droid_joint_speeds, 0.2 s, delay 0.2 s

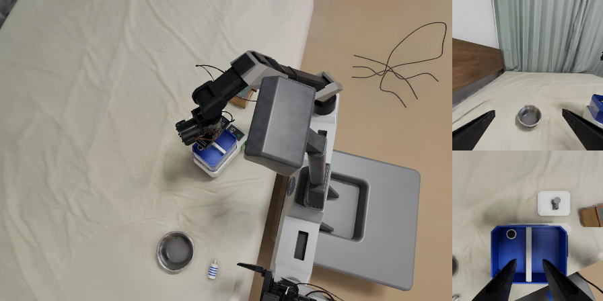R joints 44 125 -120 70 -14 69, 324 -69 209, 1 0 -100, -43 -90 0, 36. L joints 1 1 -1 -2 -1 -2, 143 332 289, 96 0 -29, 1 -100 4, 94. Camera 207 206 1051, 7 -28 -96, -97 -26 0

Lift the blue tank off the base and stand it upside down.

[0.00, -0.01, 0.02, -0.01, 0.01, 0.01, 0.63, 0.00, 0.00, 0.00, 0.00, 0.00, 0.00, 0.00]
